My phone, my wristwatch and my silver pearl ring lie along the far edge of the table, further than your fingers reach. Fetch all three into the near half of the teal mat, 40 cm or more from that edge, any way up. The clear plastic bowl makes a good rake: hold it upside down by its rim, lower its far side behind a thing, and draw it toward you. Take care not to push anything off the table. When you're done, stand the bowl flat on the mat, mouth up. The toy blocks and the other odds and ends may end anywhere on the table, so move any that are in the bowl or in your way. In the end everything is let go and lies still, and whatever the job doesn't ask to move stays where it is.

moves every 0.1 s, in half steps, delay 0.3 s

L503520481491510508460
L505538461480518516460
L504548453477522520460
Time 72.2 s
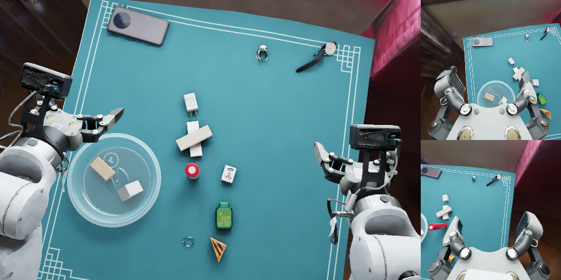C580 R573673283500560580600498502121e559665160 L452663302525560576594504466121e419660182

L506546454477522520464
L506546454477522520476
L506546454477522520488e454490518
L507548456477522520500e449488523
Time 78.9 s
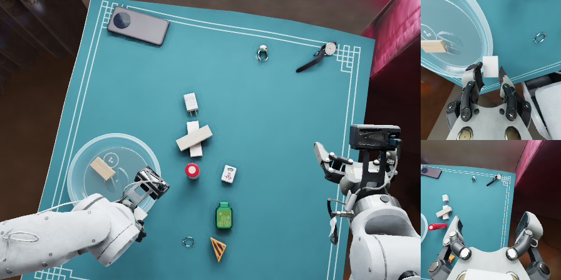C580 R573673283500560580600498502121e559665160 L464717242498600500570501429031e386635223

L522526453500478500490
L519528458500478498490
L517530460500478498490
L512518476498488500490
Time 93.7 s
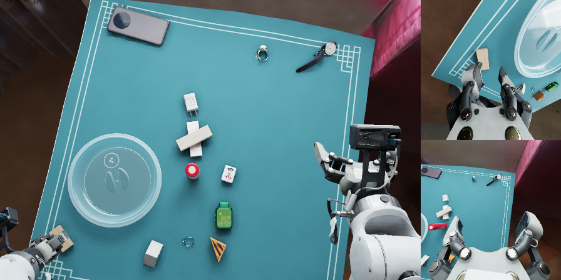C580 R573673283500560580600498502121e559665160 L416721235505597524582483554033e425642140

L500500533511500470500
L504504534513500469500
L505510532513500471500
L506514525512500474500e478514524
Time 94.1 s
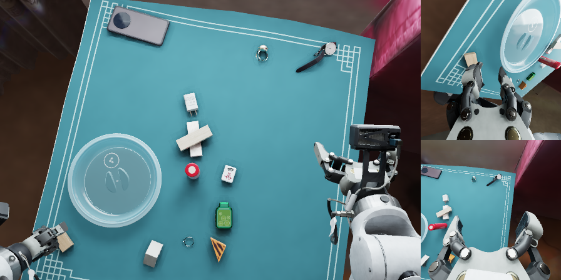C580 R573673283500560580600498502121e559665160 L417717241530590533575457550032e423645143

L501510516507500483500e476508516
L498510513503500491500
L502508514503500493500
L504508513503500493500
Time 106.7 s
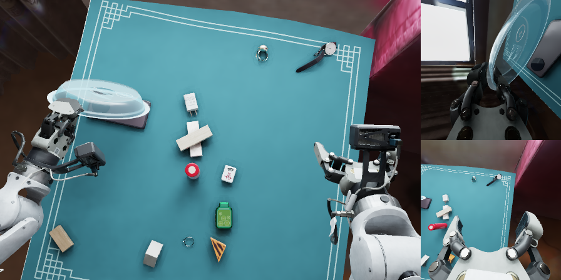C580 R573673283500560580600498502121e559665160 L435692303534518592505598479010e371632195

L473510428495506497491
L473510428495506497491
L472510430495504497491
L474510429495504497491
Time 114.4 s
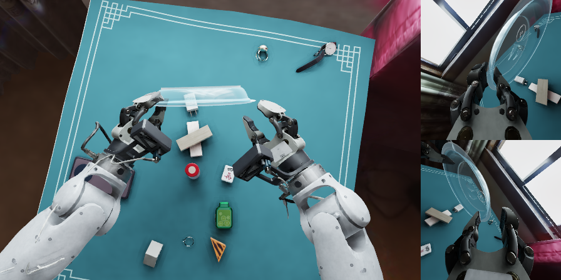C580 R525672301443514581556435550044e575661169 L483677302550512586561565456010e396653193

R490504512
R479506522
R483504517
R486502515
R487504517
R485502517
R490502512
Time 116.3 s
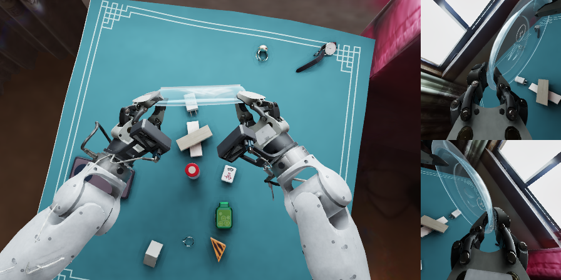C580 R518674309443513581556435551009e570662177 L483677303550512586561565456010e396653193

hold
hold
hold
L500500500500500500539
L500500500500500500539
L500500500500500500532
L500500500500500500512
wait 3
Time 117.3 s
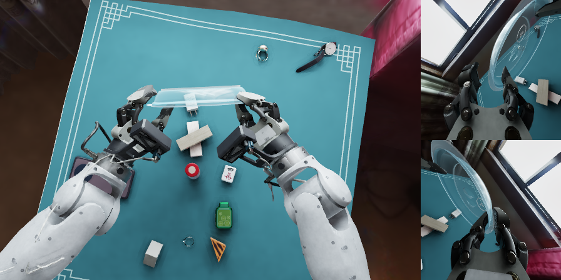C580 R518674309443514581556435551009e570662177 L483677303550512586561565456047e396653193

hold
L485496474
L471494448
R510484521504504489492 L459494448491496497500
R517470542506508477492 L457492463484492493500
R526462556509510472492 L458484481478486488500
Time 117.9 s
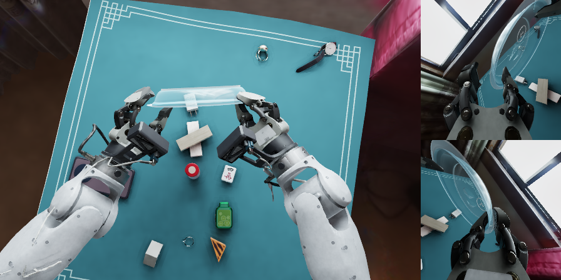C580 R518674309443514581556435551009e570662178 L481676300549511586562565456047e394652191

R530468558512510474492 L460486491471484487500
R537482559512510474492 L461480499471482485500
R539490558509510472492 L462480503473482484500
R540494558509510472492 L465480506473482482500
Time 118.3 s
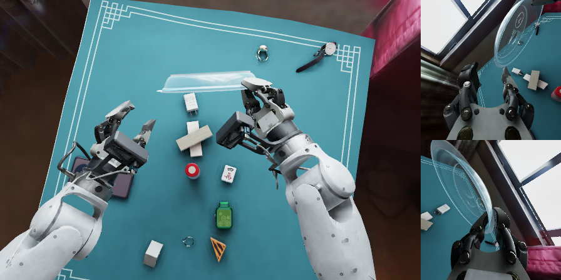C580 R522670316450518585548425545009e571660183 L473674294544520588569555453047e388649184

R542496556510510474492 L465480508471482483500
R542504556507510472492 L463478510471482485500
R542508556507510472492 L466476512473482484500
R537508550508510476492 L470476513475484484500
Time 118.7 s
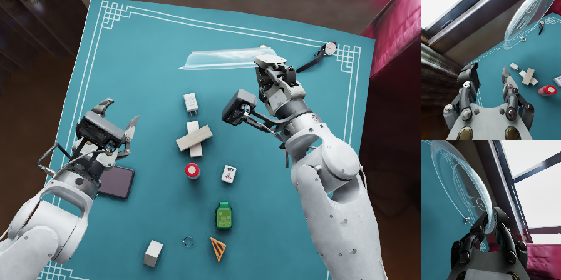C580 R528668326458521588536415537009e572658190 L466671295536533587579539453047e388648182

R532510543508508478492 L474480513479486485500
R524510534505506483492 L478482512484488489500
R514504520503504491492 L489488506491494493500
R509502517503504493492 L493488505493494495500
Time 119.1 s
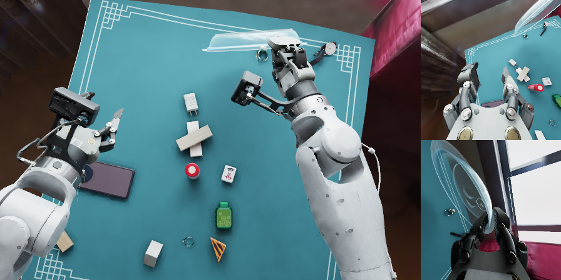C580 R537670337470523593520407529009e572654198 L458667298529549582589519458047e389649183

R511506516505504491492 L490494504491494495500
R511508516503504491492 L493490505493494495500
R509506515501504494492 L493492505493496495500
R506502513503502493492 L496492503495496495500
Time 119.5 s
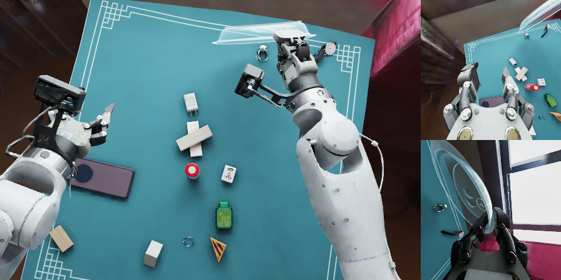C580 R540672341474522594514405526009e572653202 L455665300527554580592511462047e391650186

R508502513503502493492 L493494505495496495500e513508504
R508504513501502494492 L494496503493496495500
R506504513503502495492 L494494503493496497500
R503500508 L498496502
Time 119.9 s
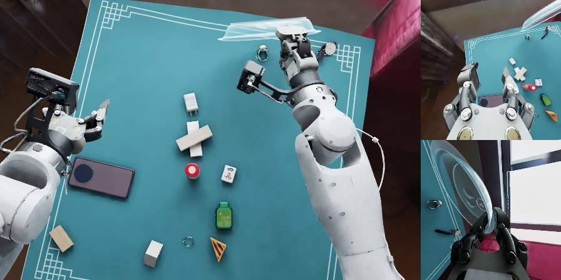C580 R542673343477522595509404525009e571652204 L453664301525557578593507464047e391651188

L500496502
hold
hold
hold
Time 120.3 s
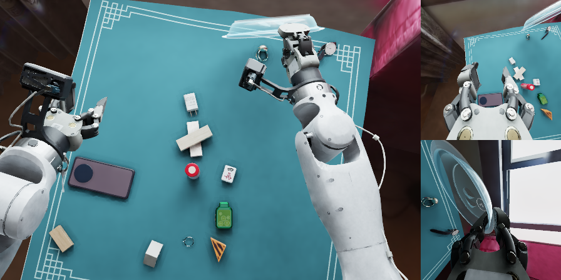C580 R543674345479522595507403523009e570651205 L452663301525560576594505466047e393652189

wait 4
R500522500500502502492
R500544500503502504492
R500560498
R500558498
R500540498
R500528498
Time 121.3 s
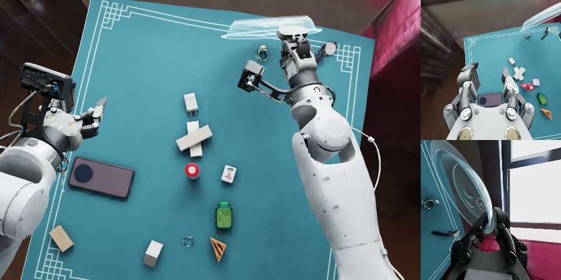C580 R543678345479519596509403521009e568651206 L452663302525560576594504466047e393652189

R501518494
R500516490
R502512475500500502492
R503510461
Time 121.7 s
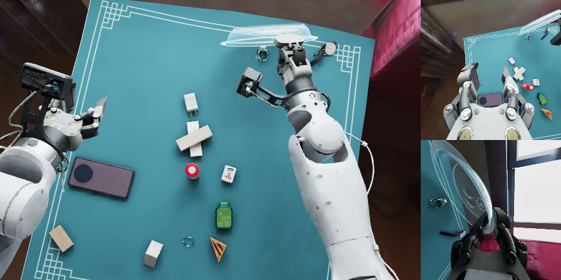C580 R543685345479520596509403522009e566651207 L452663302525560576594504466047e393652189

R510508441498502502492
R512506427499502504492
R513508423
R511510421497500505492
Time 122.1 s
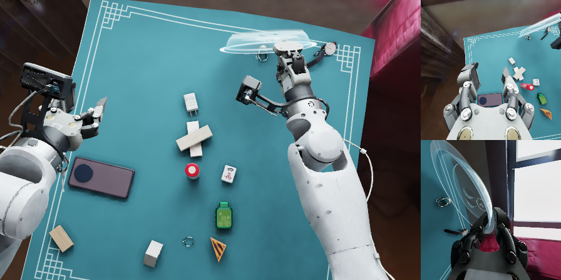C580 R542686341479519596509403521009e567653204 L452663302525560576594504466047e393652189

R511510421
R511508423498502502492
R511508423498502502492
R509506421499502504492
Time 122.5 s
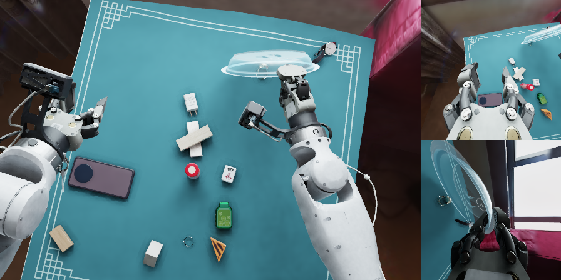C580 R544686325479519596512403521009e574657188 L452663302525560576594504466047e393652189

R509508421
R509508421499502504492
R509508421
R507508422
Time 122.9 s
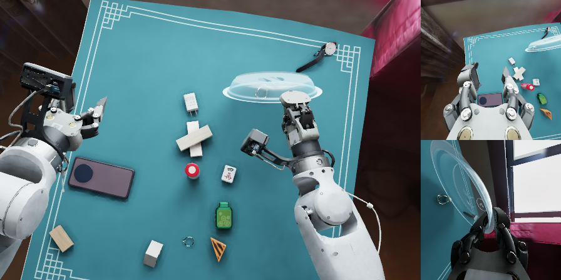C580 R545686311480518596514403521009e580658175 L452663302525560576594504466047e393652189

R507508422496500503492
R507508422497500505492
R507508422
R504508420498502502492
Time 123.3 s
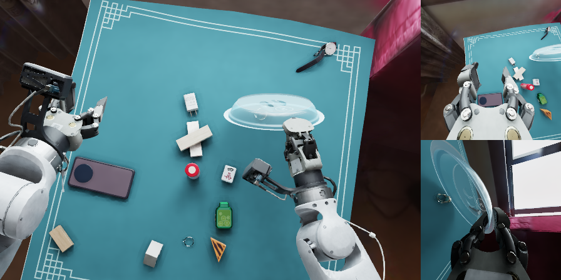C580 R546687298480517596516404521009e584656164 L452663302525560576594504466047e393652189

R502508420
R503508422496500503492
R503508422497500505492
R504508420
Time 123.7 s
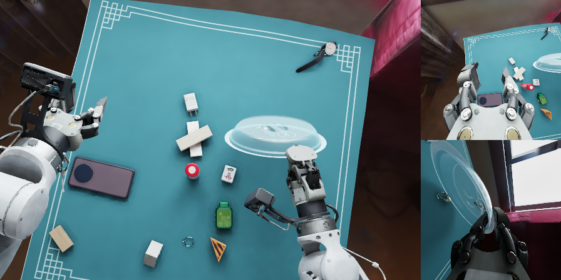C580 R547687282480517597519404521009e588651151 L452663302525560576594504466047e393652189

R502510420
R503508422498500502492
R502508429
R502508439496498503492
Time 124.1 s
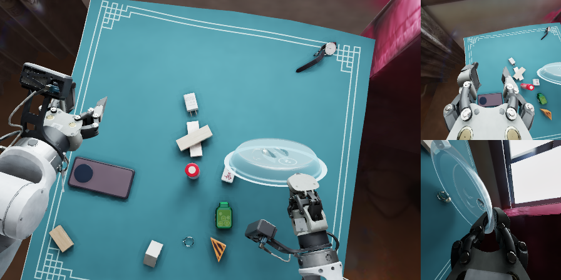C580 R548687267480516597522405521009e592645142 L452663302525560576594504466047e393652189

R501508449
R501508469
R499508474
R501506473
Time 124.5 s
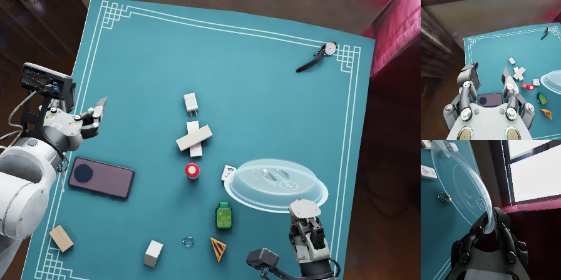C580 R548687256480516597523405520009e595639136 L452663302525560576594504466047e393652189

R501506471
R502508477
R502508479498498500492
R501506482
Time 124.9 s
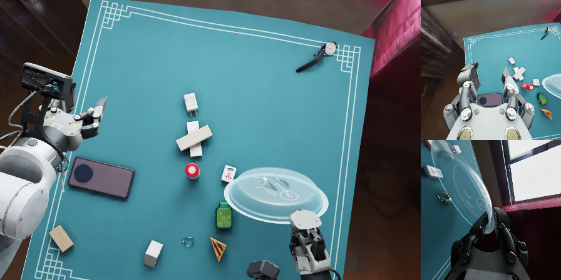C580 R548687251479516597524405521009e596636134 L452663302525560576594504466047e393652189

R503506481
R503506481
R502508486
R501508492
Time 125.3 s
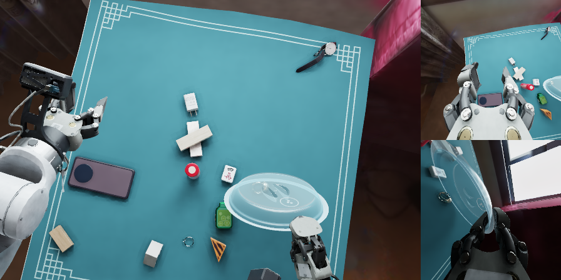C580 R548687247479516596524405521009e597634133 L452663302525560576594504466047e393652189

R501506494
R501506494
R501506496
R501506496
